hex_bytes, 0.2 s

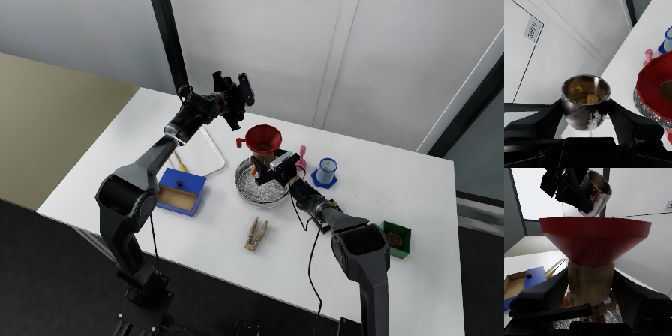R 34 745 581, -60 -1 80, 80 0 60, 64. L -49 602 678, 33 55 76, 32 70 -64, 73. Camera 928, 0 82 58, 100 1 0

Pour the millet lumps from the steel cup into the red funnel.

8008008008008008007A287F8C572470889D8F25E6
